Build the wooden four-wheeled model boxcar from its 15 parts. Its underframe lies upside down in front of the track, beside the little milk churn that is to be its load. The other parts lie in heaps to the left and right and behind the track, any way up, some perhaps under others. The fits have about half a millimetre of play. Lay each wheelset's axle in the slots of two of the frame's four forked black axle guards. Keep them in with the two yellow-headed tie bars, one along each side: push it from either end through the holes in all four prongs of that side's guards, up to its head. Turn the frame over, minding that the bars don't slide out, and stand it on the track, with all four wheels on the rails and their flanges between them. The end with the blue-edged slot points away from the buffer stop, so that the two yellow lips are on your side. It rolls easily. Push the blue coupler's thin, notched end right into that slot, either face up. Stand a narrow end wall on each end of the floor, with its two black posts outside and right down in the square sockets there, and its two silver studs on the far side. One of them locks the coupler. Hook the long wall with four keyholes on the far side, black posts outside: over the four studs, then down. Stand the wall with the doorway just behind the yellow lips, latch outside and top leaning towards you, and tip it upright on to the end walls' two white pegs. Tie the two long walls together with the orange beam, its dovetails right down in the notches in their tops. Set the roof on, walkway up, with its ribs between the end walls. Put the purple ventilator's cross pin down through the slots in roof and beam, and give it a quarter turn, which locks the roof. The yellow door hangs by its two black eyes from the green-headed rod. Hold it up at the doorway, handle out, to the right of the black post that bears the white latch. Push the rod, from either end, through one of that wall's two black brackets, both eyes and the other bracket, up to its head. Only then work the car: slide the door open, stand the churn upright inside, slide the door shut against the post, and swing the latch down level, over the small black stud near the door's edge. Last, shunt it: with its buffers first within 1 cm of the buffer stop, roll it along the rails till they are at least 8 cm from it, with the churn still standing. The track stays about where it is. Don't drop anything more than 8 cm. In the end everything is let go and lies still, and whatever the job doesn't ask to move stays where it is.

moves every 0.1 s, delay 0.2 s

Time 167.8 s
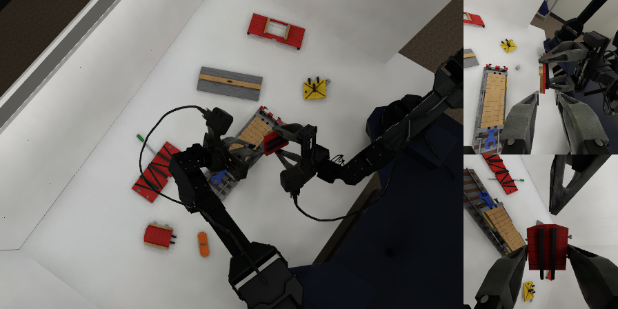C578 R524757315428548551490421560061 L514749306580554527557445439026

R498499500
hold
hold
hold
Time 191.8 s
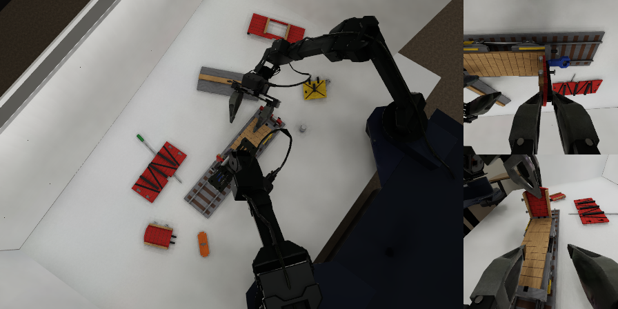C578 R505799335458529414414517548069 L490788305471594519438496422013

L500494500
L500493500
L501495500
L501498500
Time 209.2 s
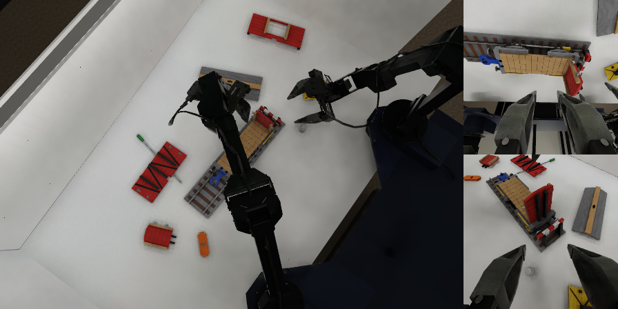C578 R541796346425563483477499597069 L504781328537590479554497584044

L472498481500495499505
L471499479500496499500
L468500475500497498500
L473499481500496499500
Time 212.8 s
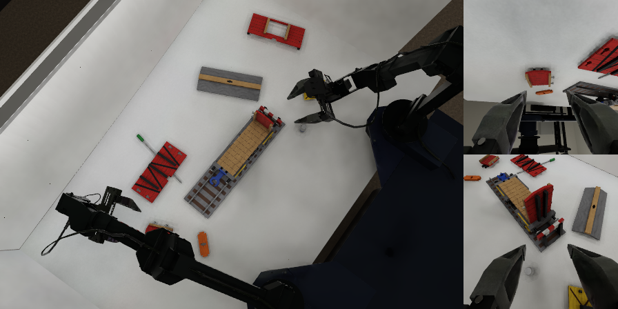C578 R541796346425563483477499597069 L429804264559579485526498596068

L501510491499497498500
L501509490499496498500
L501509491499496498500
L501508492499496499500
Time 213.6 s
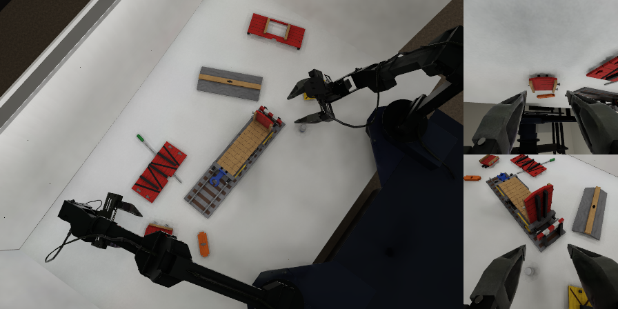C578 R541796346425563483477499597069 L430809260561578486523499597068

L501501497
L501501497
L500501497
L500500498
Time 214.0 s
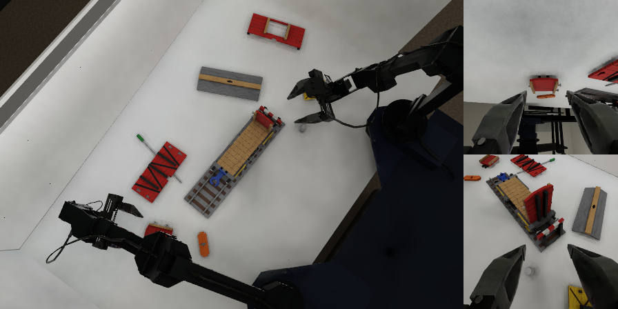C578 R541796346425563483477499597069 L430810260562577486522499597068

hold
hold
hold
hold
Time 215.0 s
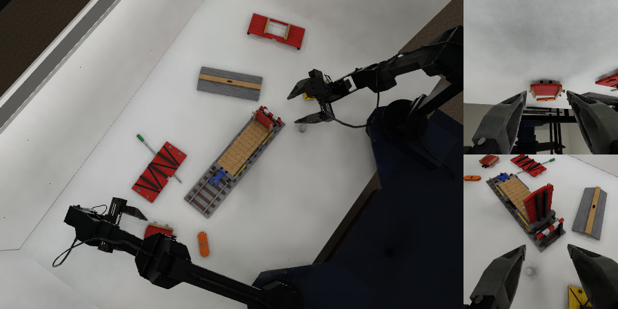C578 R541796346425563483477499597069 L433815258564576487520499598068

L501499501
L502498501
L502499502
L501498502
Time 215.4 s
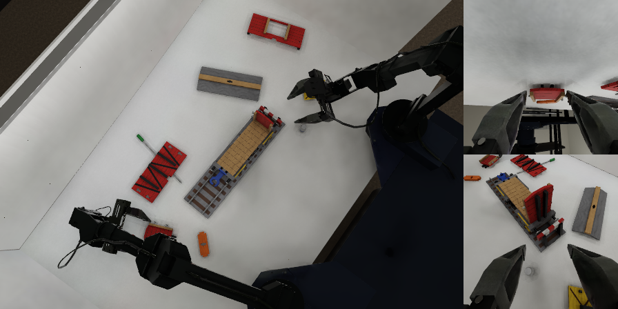C578 R541796346425563483477499597069 L435817258564576487520499598068

L502499502
L502498502
L500497503
L498495503
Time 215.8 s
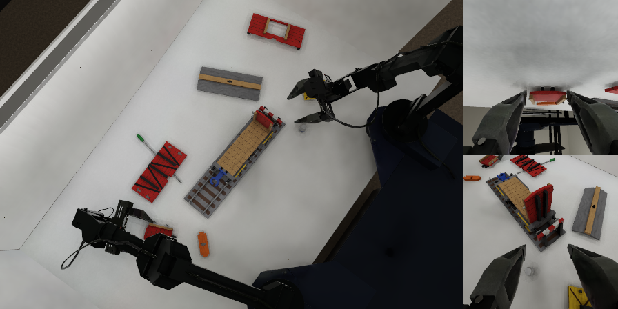C578 R541796346425563483477499597069 L437819257564576488520499598068

L499495503
L499495503
L498494503
L499495503
L499497502
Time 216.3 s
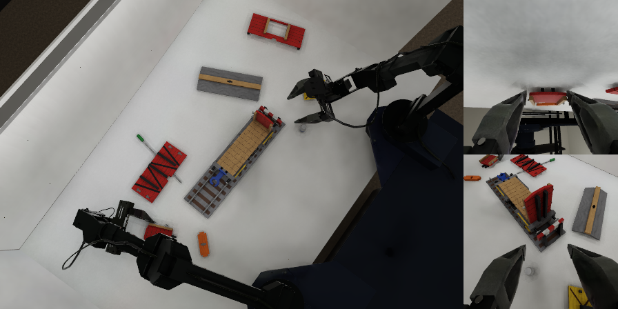C578 R541796346425563483477499597069 L437819257564576488520499598068

L500499501
L500499501
hold
hold
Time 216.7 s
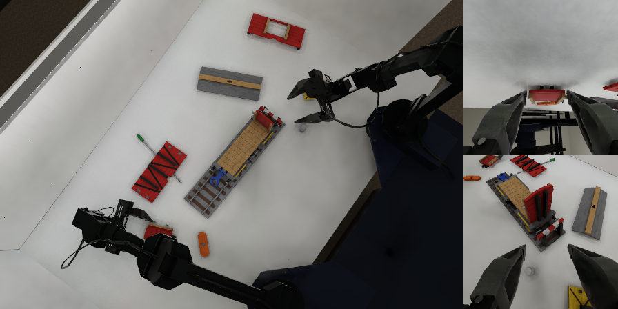C578 R541796346425563483477499597069 L436818258563577488521499598068

L500500500500500500460
L500500500500500500460
L500500500500500500460
L500500500500500500460
L500500500500500500460
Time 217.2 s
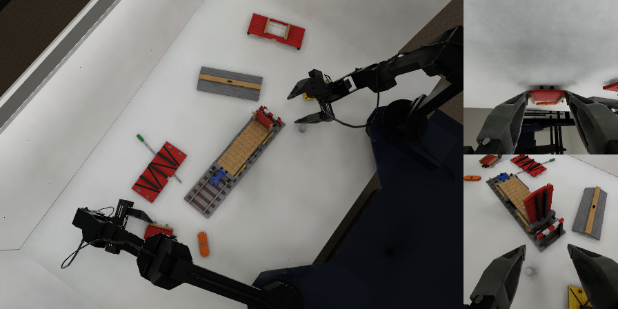C578 R541796346425563483477499597069 L436818258563577488521498598061

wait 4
L500484500
L500469500
L500462500499498503490
L501463500498497505490
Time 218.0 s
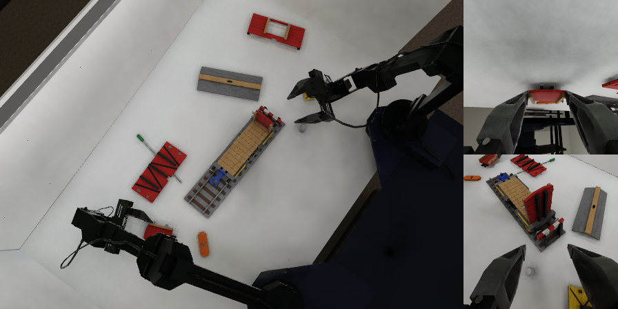C578 R541796346425563483477499597069 L436815258563577488521498598061

L505471503496493511490
L508478506494491515490
L512481511494490518490
L517482514494489519490
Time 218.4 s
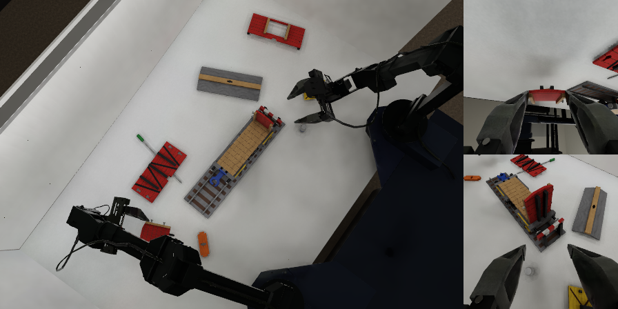C578 R541796346425563483477499597069 L437802259554583489514504599061

L521482517494489519490
L524482519493489519490
L527483521493490518490
L529484522494491517490
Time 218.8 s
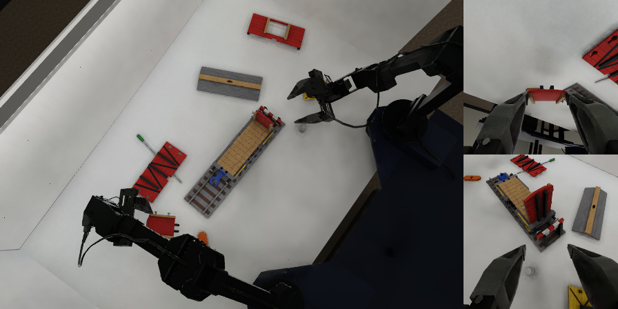C578 R541796346425563483477499597069 L442796264537592488500513599061

L521490515496494512490
L522492514495494511490
L523491515494492512490
L522491516495493512490
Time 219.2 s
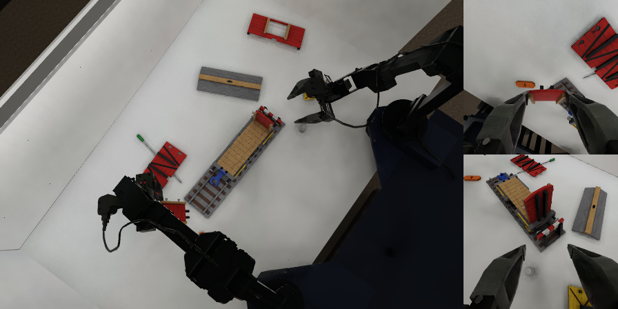C578 R541796346425563483477499597069 L451789271520597486487517598061

L525492519495494512490
L526492518494493513490
L524494516495494511490
L525494518495494512490
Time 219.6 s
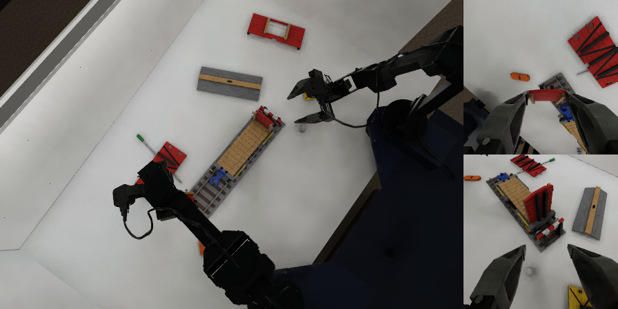C578 R541796346425563483477499597069 L459785278506598482474519595061

L526494518494492513490
L523495516494493512490
L525496518493494512490
L525495519493492514490
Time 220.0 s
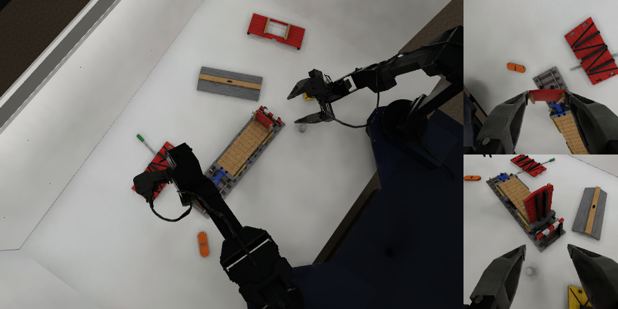C578 R541796346425563483477499597069 L468780285493597477462518591062

L520495517494494512490
L523497520493494513490
L523499521492491515490
L517501516494493512490
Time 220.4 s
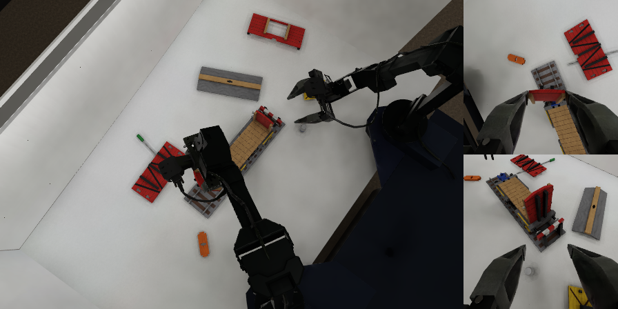C578 R541796346425563483477499597069 L478776293479593470450516585062

L519503516493494512490
L518503517492491515490
L513504513493494512490
L514506512493494513490
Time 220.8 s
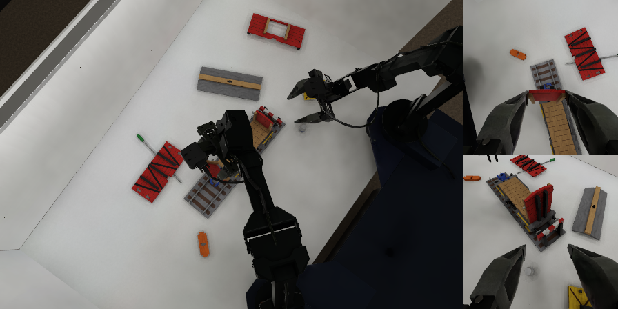C578 R541796346425563483477499597069 L485774299468586462439512578062

L512507512493491515490
L508507508494493512490
L509509508493493513490
L506511507493491515490
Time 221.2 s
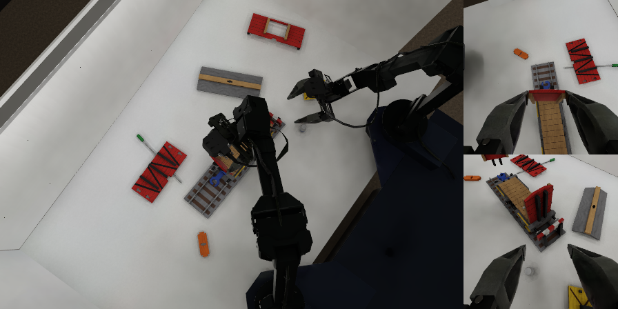C578 R541796346425563483477499597069 L490774303460580455432507573061

L504511505494493512490
L502512503495497508490
L499513501496498505490
L498514500497497505490
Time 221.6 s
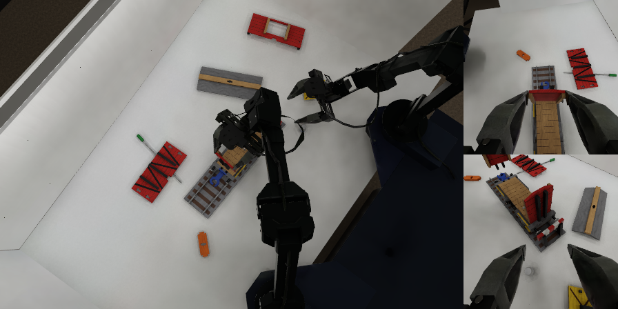C578 R541796346425563483477499597069 L493775305453571448426501567061

L498514500497497505490
L499515501497498504490
L499515501496499504490
L499512500497499503490
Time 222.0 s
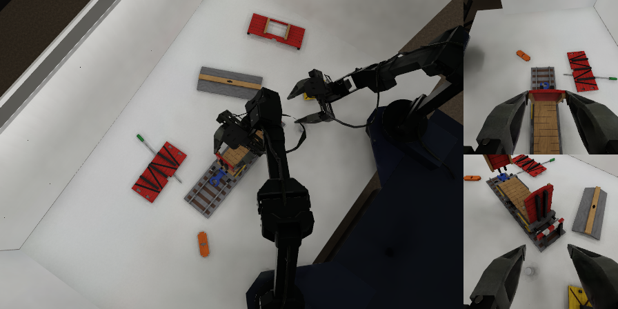C578 R541796346425563483477499597069 L493779305451568445424498565061

L499509500497499502490
L499507500
L499507500
L499506500
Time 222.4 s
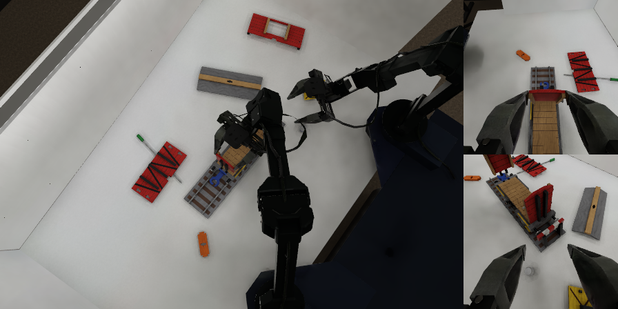C578 R541796346425563483477499597069 L493780305451567444424497565061

L499506500
L499504499
L499503499
hold
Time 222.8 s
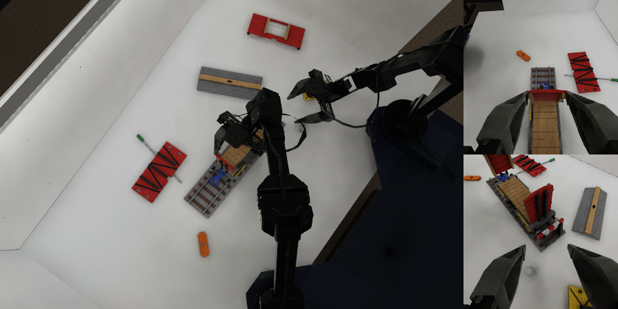C578 R541796346425563483477499597069 L492781305450565443423498564061

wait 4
L501503500
L501506499
L501506499
L501506499
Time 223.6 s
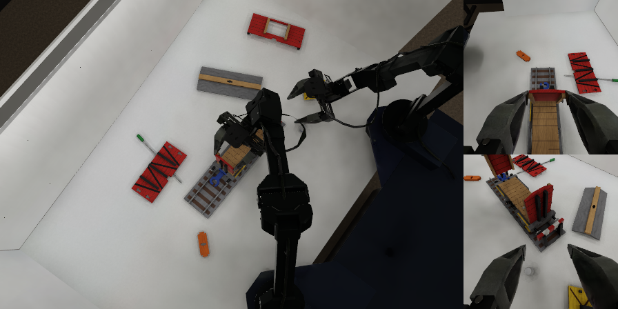C578 R541796346425563483477499597069 L492782305450565443423498564061

L502508498
L501507498
L501504498
L501502498
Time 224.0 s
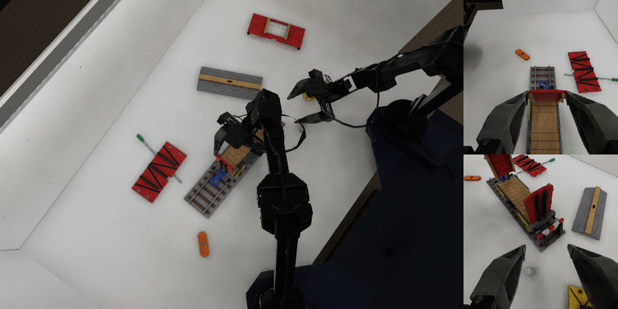C578 R541796346425563483477499597069 L492784305450565443423497564061

L501502498
L501502498
L501501499
hold
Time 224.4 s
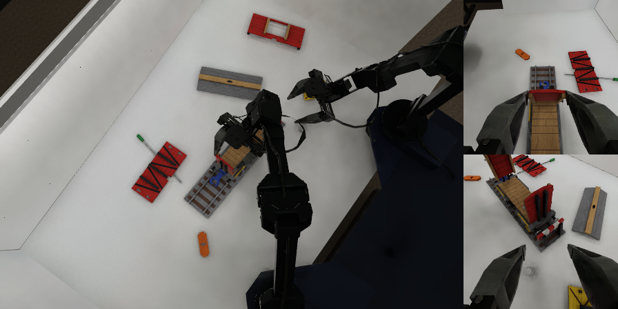C578 R541796346425563483477499597069 L492784305450565443423497564061

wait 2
L500501499
L499502499
L499503499
L499503500
L499503500
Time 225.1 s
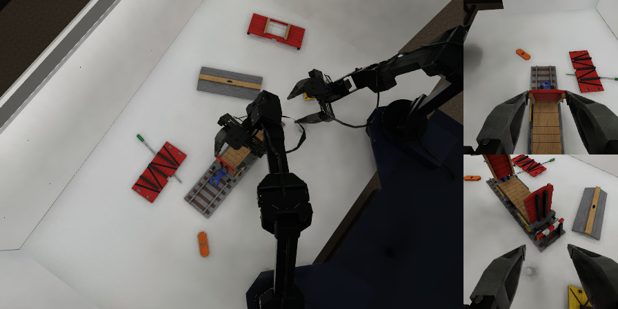C578 R541796346425563483477499597069 L493785305450565443423498564061

L499503500499499500490
L499502500
hold
hold
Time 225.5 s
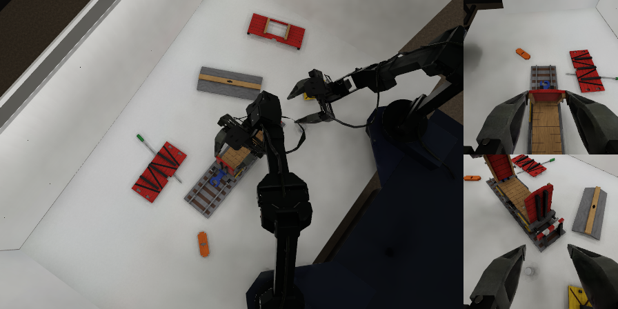C578 R541796346425563483477499597069 L493786304450564442423498564061

hold
hold
hold
hold
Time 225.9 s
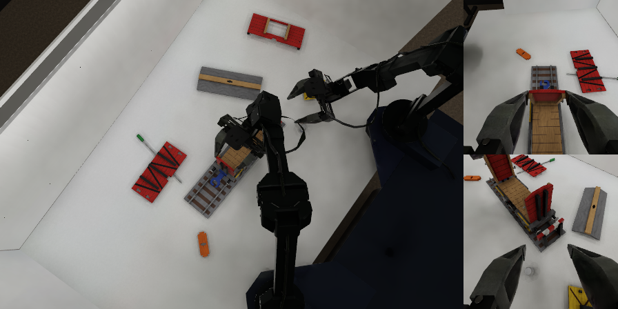C578 R541796346425563483477499597069 L493786304450564442423499564061

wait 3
L499502500
L499504500
L499505500
L499506500
L499506500
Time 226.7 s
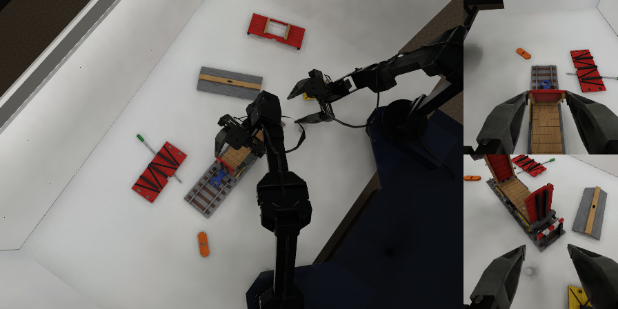C578 R541796346425563483477499597069 L493787305450564442423499564061

L500506499
L500505499
L499503499
L500502498
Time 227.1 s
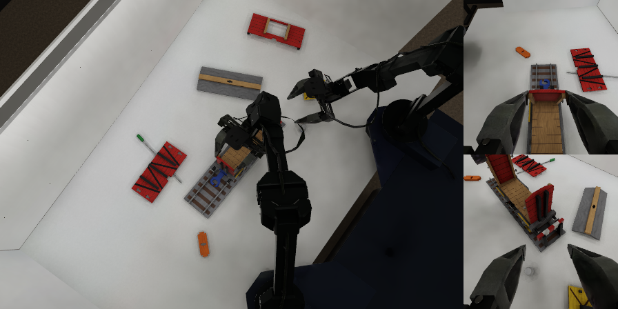C578 R541796346425563483477499597069 L493788305450564442423498564061

L500501498
L500501498
L500501498
L500501499
hold
L500500500
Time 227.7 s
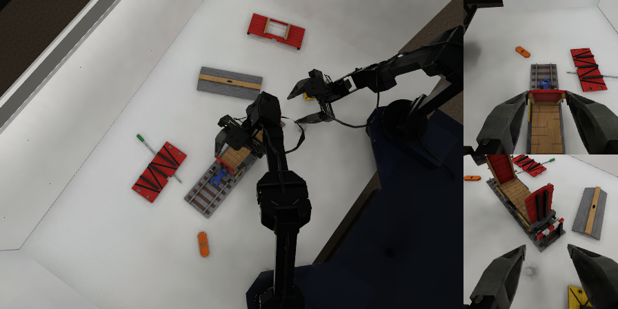C578 R541796346425563483477499597069 L493789305450564442423498564061

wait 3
L500500500500500500514
L500500500500500500509
L500500500500500500508
hold
hold
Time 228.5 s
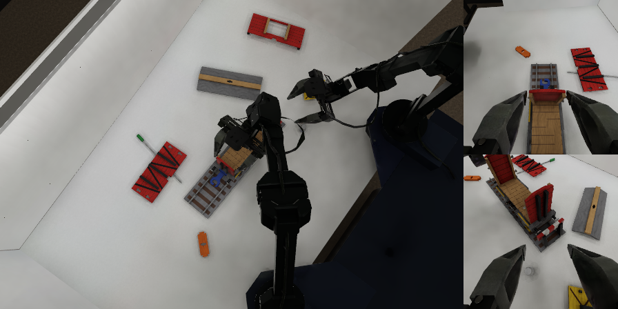C578 R541796346425563483477499597069 L493789305450564442423498564068

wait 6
L507490509
L514480518
L516479521501505497500
L517483520501510494500
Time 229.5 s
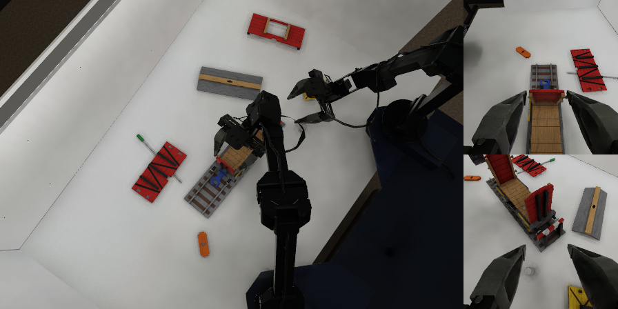C578 R541796346425563483477499597069 L493786307451564441422498563068

L508488515502514491500
L500489512503517489500
L491491509504518488500
L485495506504518488500
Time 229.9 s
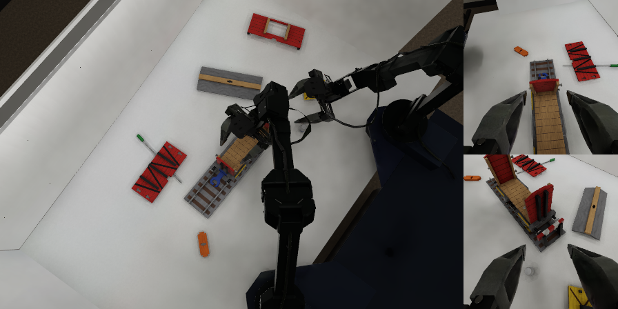C578 R541796346425563483477499597069 L497782311449568447431504572068

L477498503504518488500
L472500501503518488500
L467502499503518488500
L465503498504518488500
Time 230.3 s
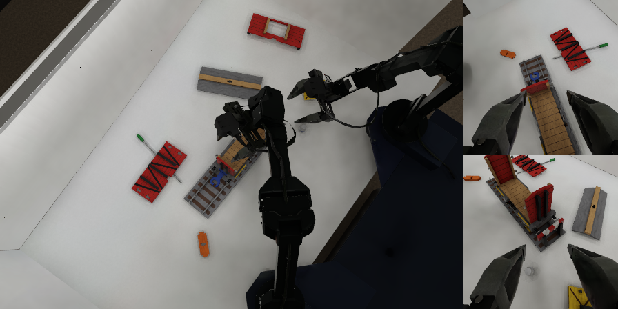C578 R541796346425563483477499597069 L491782313449577460451512586068

L462505496504517488460
L460506496504517488460
L474504498503511493467
L474505498503510493486
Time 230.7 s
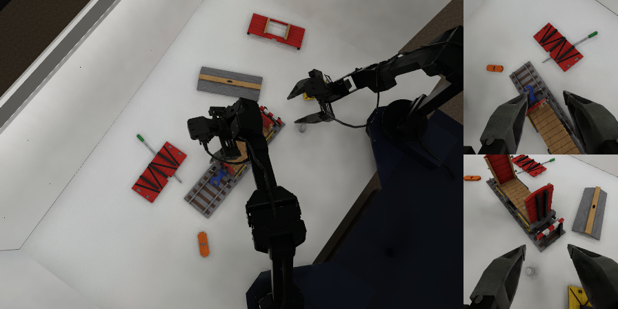C578 R541796346425563483477499597069 L477785311456586474477517596037

L472507498503514491495
L475505498503511493500
L470505496504510493500
L469507497504513491500
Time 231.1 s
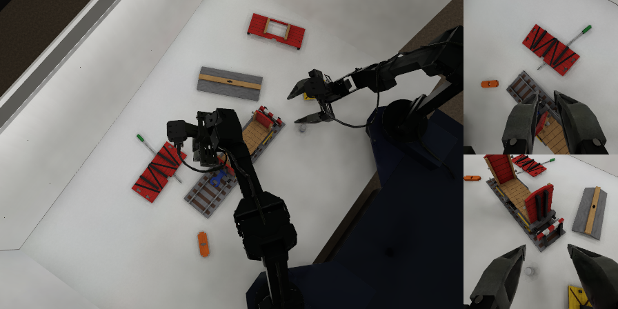C578 R541796346425563483477499597069 L470788310461590480491518598023

L476505499503510493500
L472508497503510493500
L469512497503514491500
L477509501503510493500
